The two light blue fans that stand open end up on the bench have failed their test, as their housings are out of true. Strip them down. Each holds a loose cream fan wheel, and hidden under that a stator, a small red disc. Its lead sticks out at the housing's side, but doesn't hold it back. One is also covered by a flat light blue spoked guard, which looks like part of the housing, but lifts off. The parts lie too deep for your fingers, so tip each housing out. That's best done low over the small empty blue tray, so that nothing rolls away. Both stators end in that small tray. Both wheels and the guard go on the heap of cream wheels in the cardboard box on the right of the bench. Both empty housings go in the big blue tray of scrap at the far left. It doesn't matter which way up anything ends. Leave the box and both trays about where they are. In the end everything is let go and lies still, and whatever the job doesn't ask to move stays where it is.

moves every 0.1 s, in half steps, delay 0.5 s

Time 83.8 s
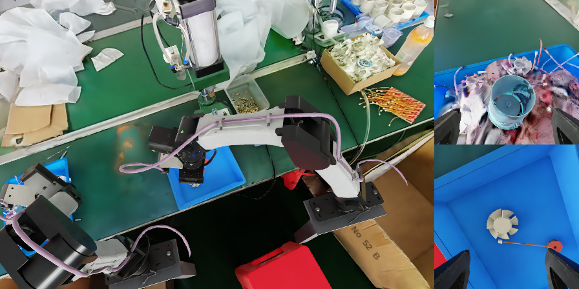C563 R462681320481598500507501600059 L340673293411544493492499600071

R498506499
R499510498
R499526496
R497540495
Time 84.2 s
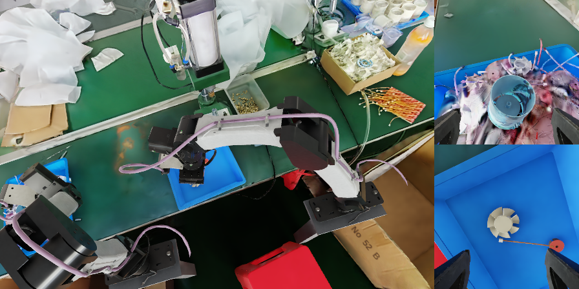C563 R462681320482598500506501600059 L340673293411544493492499600071

R500556494500498500500
R497562495
R497556497
R492546500
R492538500
R491534502
R496532501
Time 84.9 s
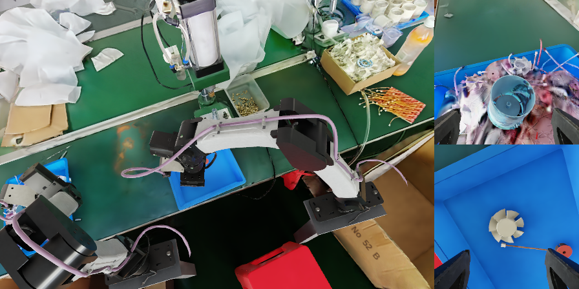C563 R463686319482598500505501600059 L340673293411544493492499600071

R498530499
R500526500
R501522498
R502518499
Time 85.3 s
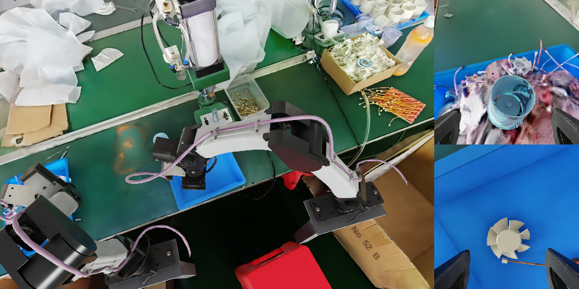C563 R462692318482598500505501600059 L340673293411544493492499600071

R504516499
R506514500
R506514500
R506512500
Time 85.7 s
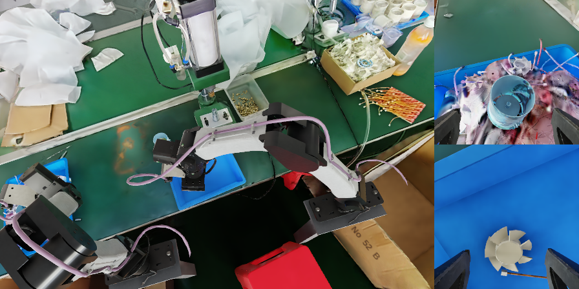C563 R461694318481598500505501600059 L340673293411544493492499600071

R502506501
hold
hold
hold
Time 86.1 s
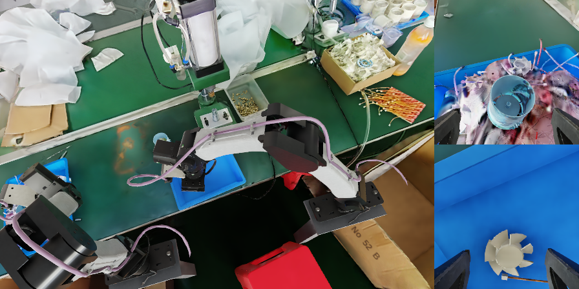C563 R461695318481598500505501600059 L340673293411544493492499600071

hold
hold
R502500501500500500495
R502500501500500500495
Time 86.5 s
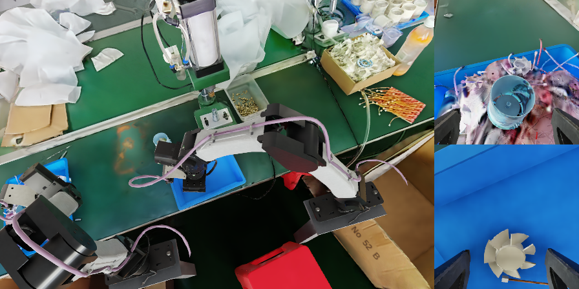C563 R461696318481598500505501600059 L340673293411544493492499600071

R500500500500500500490
R498498501500500500490
R498498501500500500490
R498498501500500500490
R498496501500500500490
R498496501500500500490
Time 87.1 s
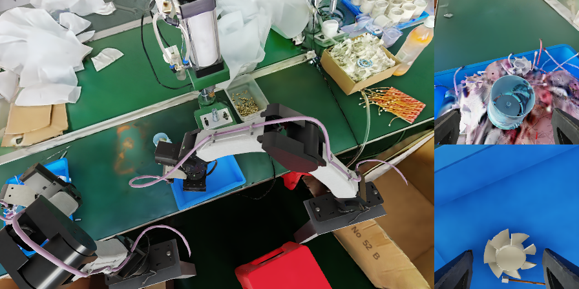C563 R461697318482598500505501600052 L340673293411544493492499600071

R496496501499500502490
R496496501499500502495
R498496501499500502495
R498488501499500502495
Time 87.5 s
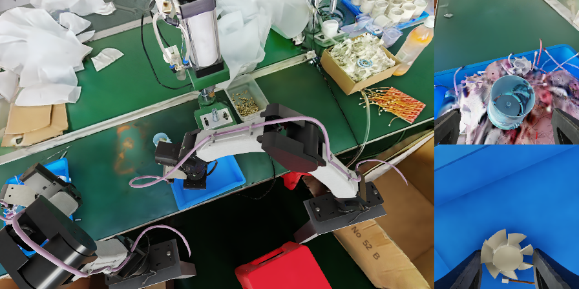C563 R462697318482598500505501600039 L340673293411544493492499600071

R498480501502500501505
R500458500
R506438500
R510426501
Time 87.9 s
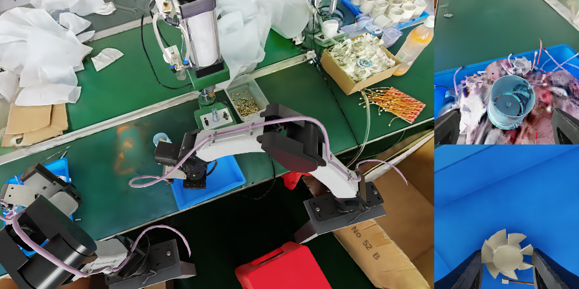C563 R461697318482598500505501600038 L340673293411544493492499600071

R515416500
R513420500
R513426500
R510444501
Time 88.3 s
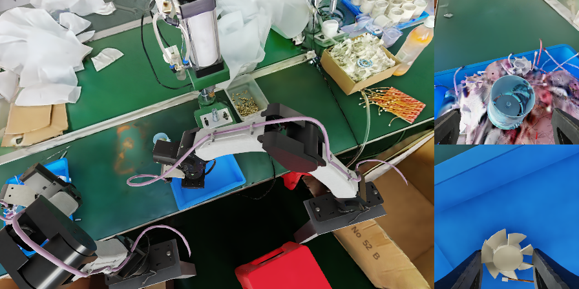C563 R460695318481598500505501600038 L340673293411544493492499600071

R510458501
R508464500
R506464502
R503464503502502507500
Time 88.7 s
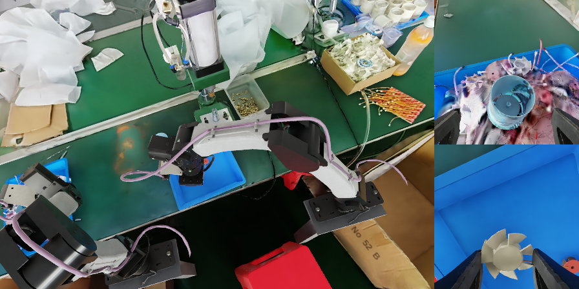C563 R461688318483599499505502600038 L340673293411544493492499600071

R503464503502502507500
R501468502502500507500
R504482501
R504498499
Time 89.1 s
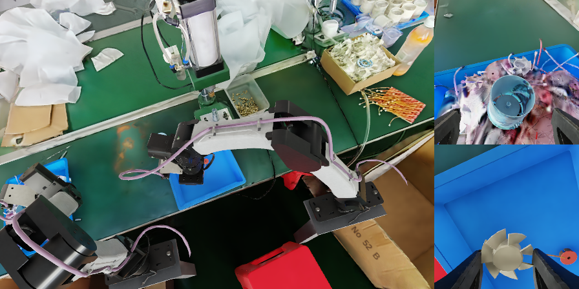C563 R461686318484599499505502600038 L340673293411544493492499600071

R506510500
R506512500
R504512499
R502508499
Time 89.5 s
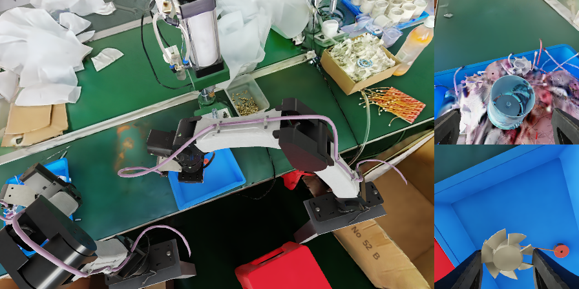C563 R461682318481598500505501600038 L340673293411544493492499600071

R500506500
R500506500
R500506500
R500506500
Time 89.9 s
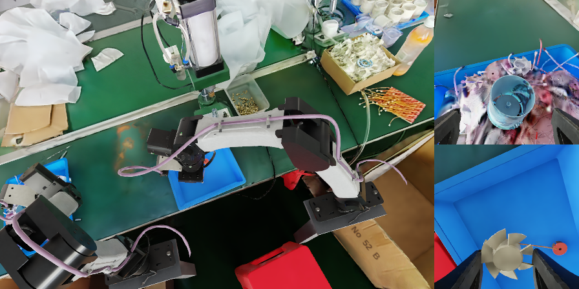C563 R462681318480598500505501600038 L340673293411544493492499600071

R500504500
R498504499
R516502503500504500500
R534500506502510501500
R580492513503522503500
R606468523507532512500
R627448537511542520500
R628444548516548523500
R626456554517550522500
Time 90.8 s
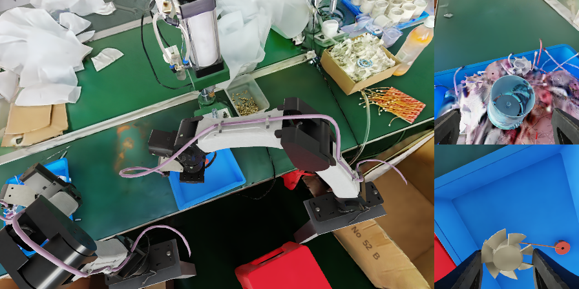C563 R464683318482598499505502600038 L340673293411544493492499600071

R627468556515550519500
R628472567514550517500
R628472573514548515500
R626472583515546513500
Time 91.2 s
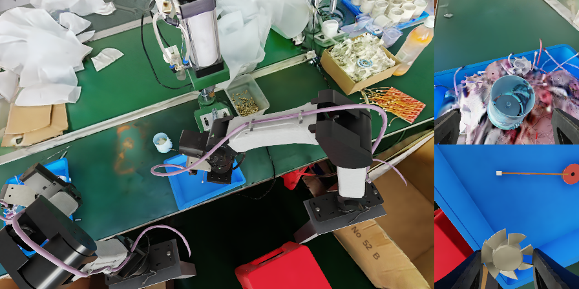C563 R486682319485599502518500598038 L340673293411544493492499600071

R627476585514544510500
R630480590510540507500
R631482593509534505500
R624484595509530505500
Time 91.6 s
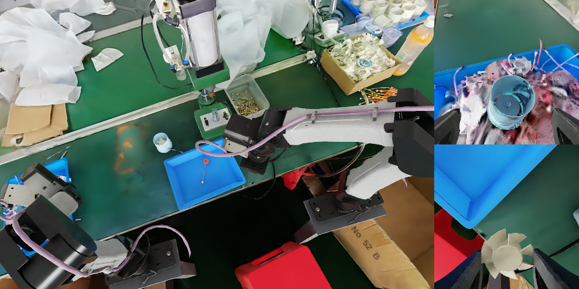C563 R507678325480597511539497592038 L340673293411544493492499600071

R618484595508524507500
R613484598508522507500
R608480607510520509500
R602472620514520510500
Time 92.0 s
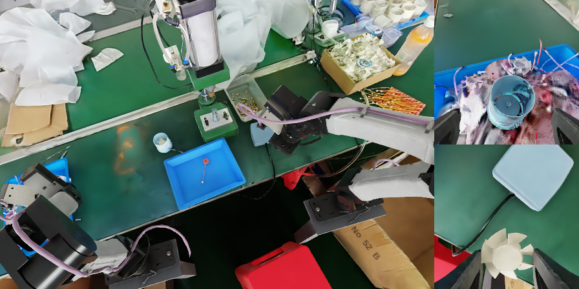C563 R533674342480595525567495574038 L340673293411544493492499600071

R602466628518522510500
R606466629520524510500
R610468628521526508500
R614468630521528508500
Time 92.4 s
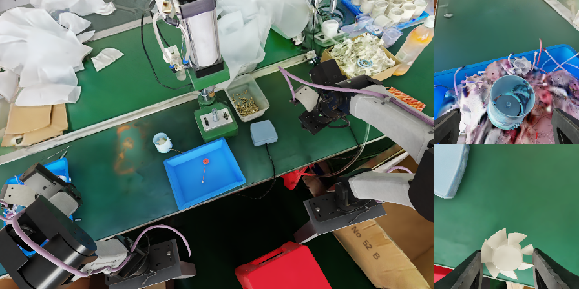C563 R557673356486594530583495555038 L340673293411544493492499600071

R614468630519528508500
R616468630519530508500
R618470629519532508500
R621472626516536509500
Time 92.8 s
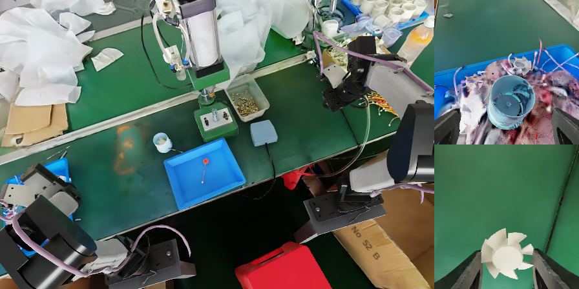C563 R576672374488593535592497538038 L340673293411544493492499600071

R623474622516538509500
R618478616514538510500
R613484604509538511500
R582504574505528510500
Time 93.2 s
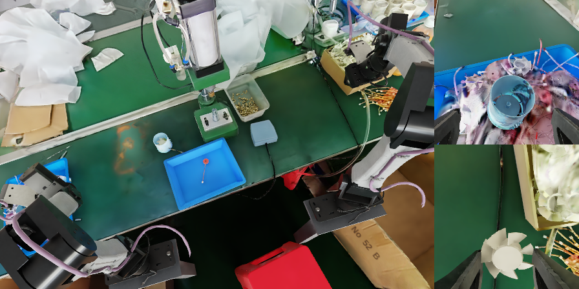C563 R596669392493591542598498521038 L340673293411544493492499600071

R555520546503520509500
R528536519500510508500
R522536517500506506500
R521530521503504503500
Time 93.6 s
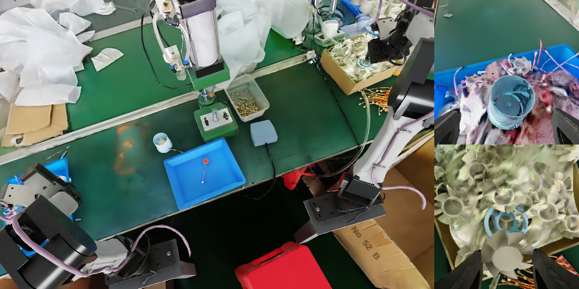C563 R617666412500587549600499502038 L340673293411544493492499600071

R522522523508504502500
R520512525508502500500
R518506522508502500500
R513504519508502500500
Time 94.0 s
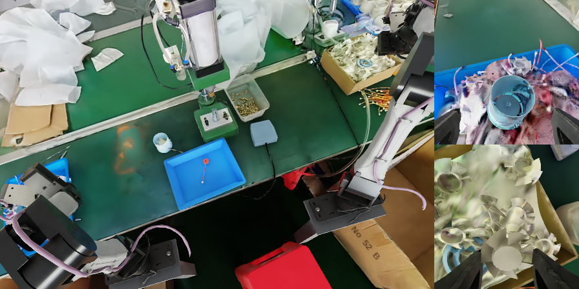C563 R626670418502587549600502493038 L340673293411544493492499600071

R511502518508502500500
R511498518508502500500
R511500514506502502500
R509502513
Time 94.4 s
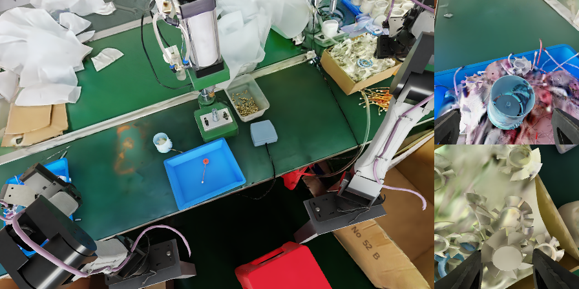C563 R627674419502588548600502492038 L340673293411544493492499600071

R507502511
R507498511
R504494507
R502492507
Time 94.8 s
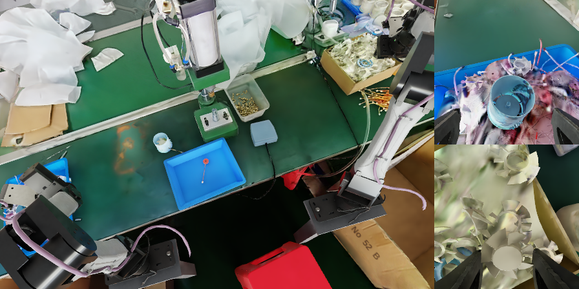C563 R628675420502587549600502492038 L340673293411544493492499600071

R501494502
hold
hold
hold
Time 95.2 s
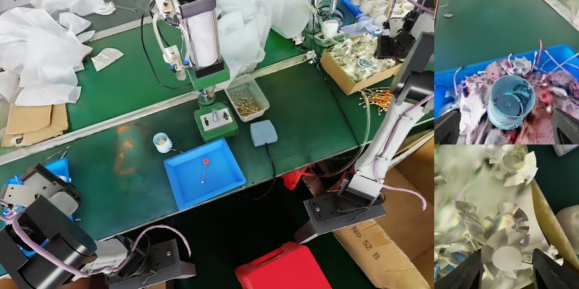C563 R629676420502587549600503491038 L340673293411544493492499600071

hold
R499502498500500500516
R499502498500500500516
R499502498500500500511
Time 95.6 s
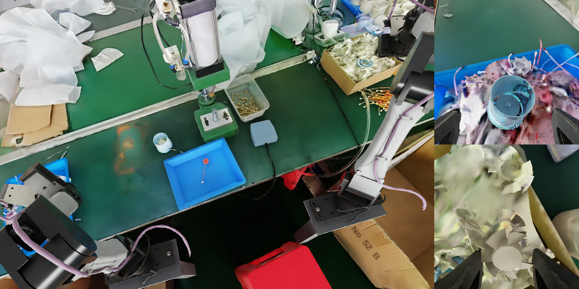C563 R629675421502586551600503491038 L340673293411544493492499600071

hold
hold
hold
R494478492
R491454489
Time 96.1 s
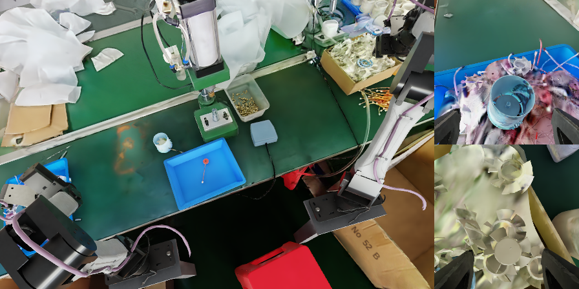C563 R629675421502586551600503491053 L340673293411544493492499600071

R486428485
R484404485
R488408490
R488426492
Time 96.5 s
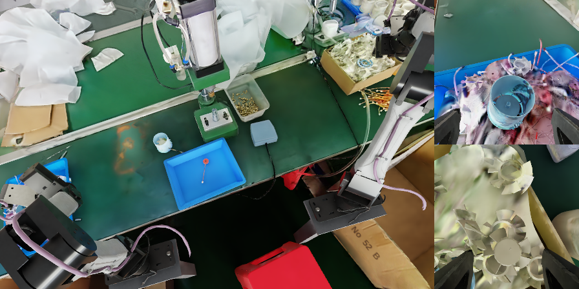C563 R629675421502586551600503491053 L340673293411544493492499600071

R490452493
R490468493
R491470495
R490468497
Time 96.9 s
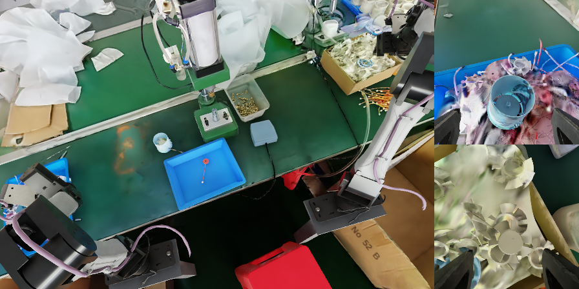C563 R628672420501587549599504491053 L340673293411544493492499600071

R494468498
R499470502
R501478502
R499494502
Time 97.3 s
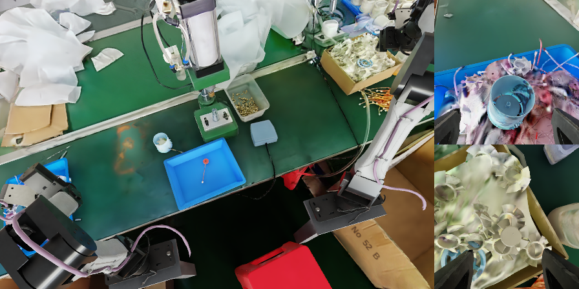C563 R628667419501587550599504491053 L340673293411544493492499600071

R498506499
R498510499
R498508499
R498508499
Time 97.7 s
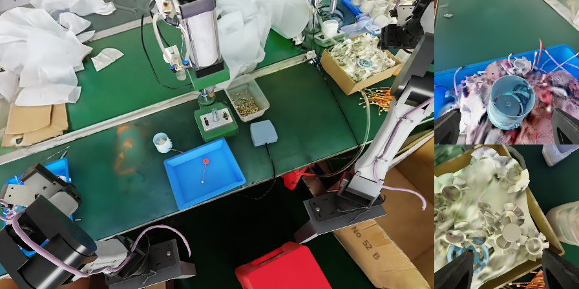C563 R628663419502586551599503491053 L340673293411544493492499600071

R500508500
R500508500
R500508500
R500508500
R500508500
R500508500 L514500508500504500500
R500508500 L528502517500510500500
R500508500 L569502535500522500506
R500508500 L602506545500530500506
R500506500 L628510553498536499508
R500506500 L635514552496536499505
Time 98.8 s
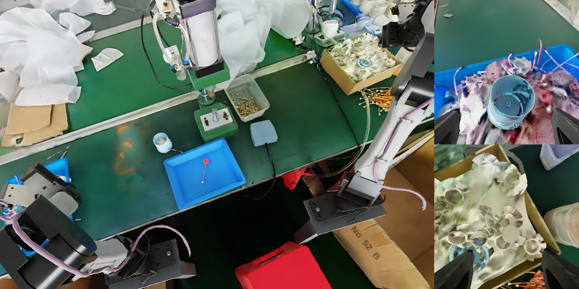C563 R628662419503586552600503490053 L340673293411544493492499600071

R500506500 L636518547494534498508
R500506500 L636520542492532498506
R500506500 L633522537492532500506
R500506500 L629522536492530500500
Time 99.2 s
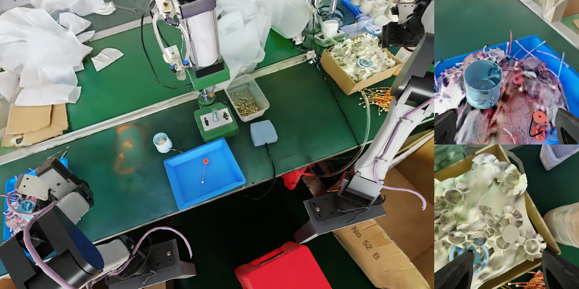C563 R628662419503586552600503490053 L349672301410543506505497600077

R500506500 L625518537493530502500
R500506500 L623514543495528503500
R500506500 L620506552497530503500
R500504500 L621500557499530504500
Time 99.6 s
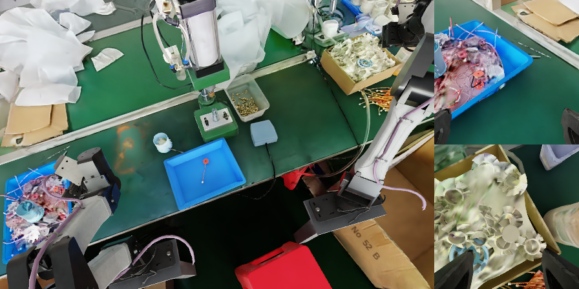C563 R628662419503586552600503490053 L376671318417543535536496593087

L618498558501530504500
L620500560501532504500
L603512555501526504500
L589520551503520503500
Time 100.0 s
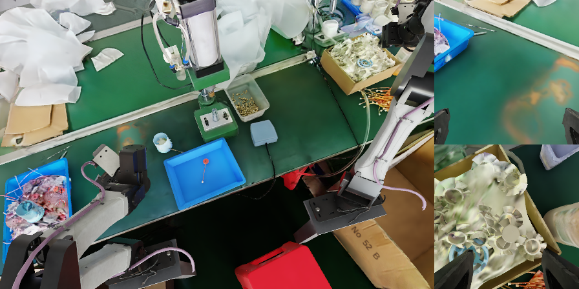C563 R628662419503586551600503490053 L400675329429545554559498581089

L562528537503510503500
L544528528
L522520517
L511512512506494502500
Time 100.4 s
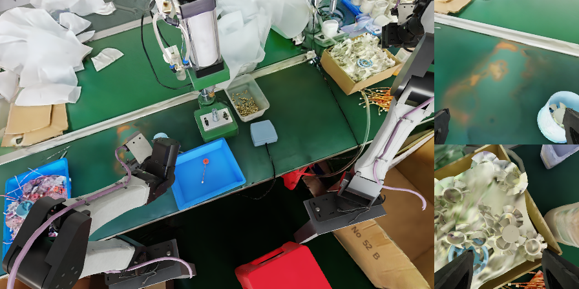C563 R628663419502586551599503490053 L423676340442545568576499566089

L500502506505494504500
L495498503503494503500
L492496500503494503500
L492498498503494505500
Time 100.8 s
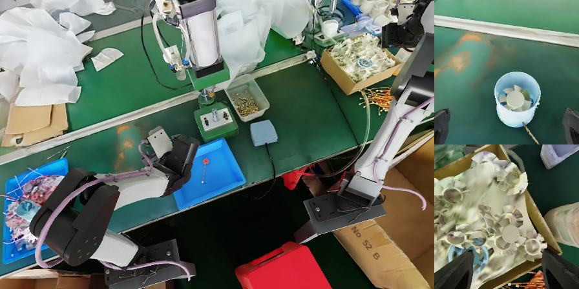C563 R628663419502586551599503490053 L434681346448546572581499558089

L492498498501494504500
L492498498501494504500
L492500498501496504500
L493504496
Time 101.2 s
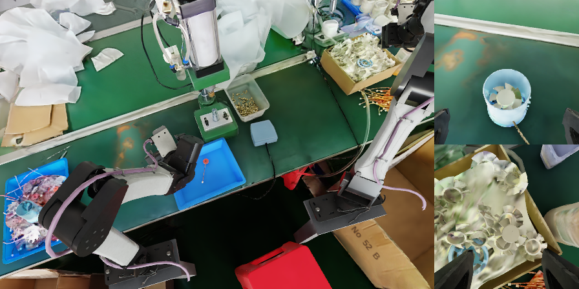C563 R628663419502586551599503490053 L436682347449545573581498558089

L495506496
L497504497
L497504497
hold
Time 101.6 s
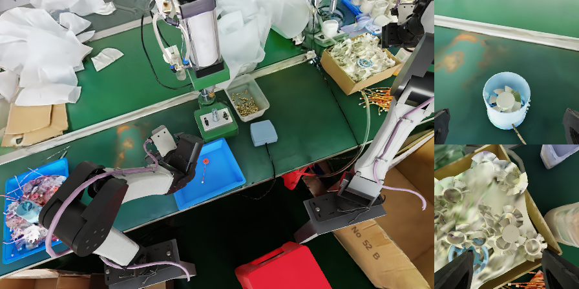C563 R628663419502586551599503490053 L436681348448544573580497560089

hold
hold
hold
hold
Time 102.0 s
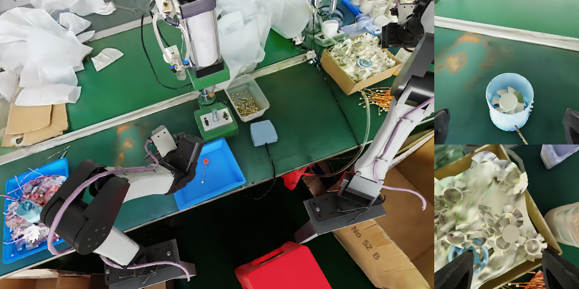C563 R628663419502586551599503490053 L435682347446543572580498560089

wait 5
L499504504
L497510510
L492524521
L485538531
L480544538
L482540540
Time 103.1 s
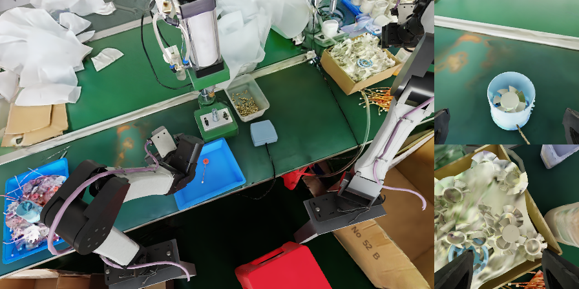C563 R628663419502586551599503490053 L435682347446543572580498560089

L491528539502504494500
L496520536504504495500
L499510531504504495500
L503504526504504495500
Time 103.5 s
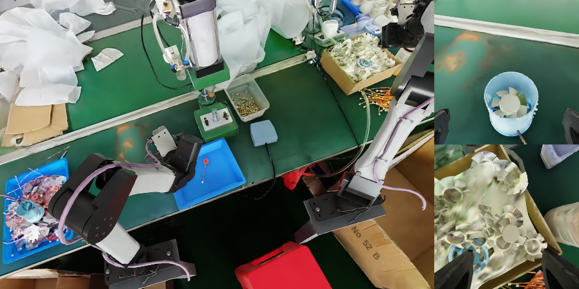C563 R628663419502586551599503490053 L433686349445543572579500561089

L506498523504504495500
L507496519504502495500
L508498517504502495500
L506498516504502495500
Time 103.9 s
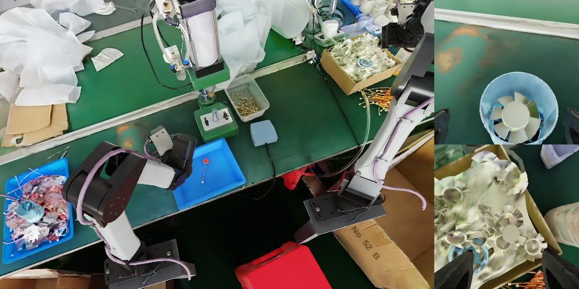C563 R628663419502586551599503490053 L430692353444544571579502561089

L506498516504502495500
L504498514
L505498510
L503498505
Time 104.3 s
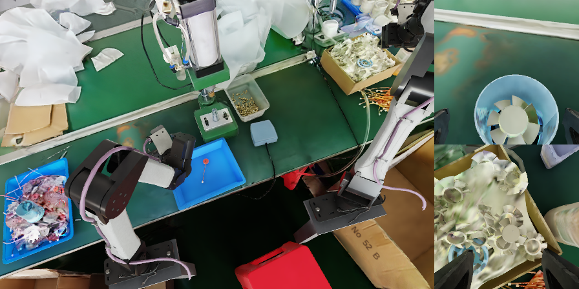C563 R628663419502586551599503490053 L430692354445543571580501561089

hold
hold
hold
L498500499500500500494
